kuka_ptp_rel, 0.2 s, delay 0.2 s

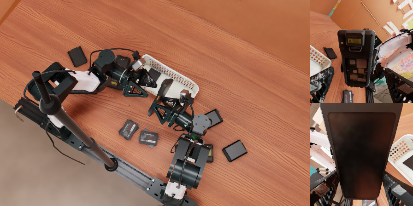R joints 11 100 23 75 -76 44, 264 -35 178, 8 100 -1, 70 -6 -71, 70. L joints -13 97 32 63 76 -43, 281 19 206, 3 -100 0, -70 -2 71, 93. Camera -54 -205 1394, 24 15 -96, 52 -85 0

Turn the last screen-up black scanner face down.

R: PTP_REL {A1 0.29, A2 0.42, A3 -0.34, A4 0.84, A5 -0.25, A6 0.55}
R: GRIP(49.4)
L: PTP_REL {A1 0.02, A2 0.06, A3 -0.04, A4 0.10, A5 0.00, A6 -0.02}
L: GRIP(93.1)
